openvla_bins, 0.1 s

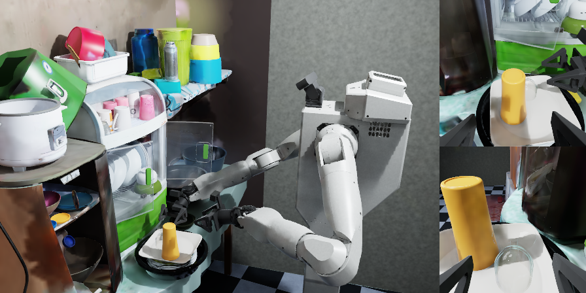R -231 330 1819, -39 47 -79, -92 -14 37, 75. L -74 282 1611, -88 11 46, 41 -31 86, 70. Base. Head -7 36. Camera 1116, 0 -94 -34

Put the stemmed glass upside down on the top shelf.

127 131 122 127 128 128 215 128 128 128 128 128 128 199 128 128 128 128 128
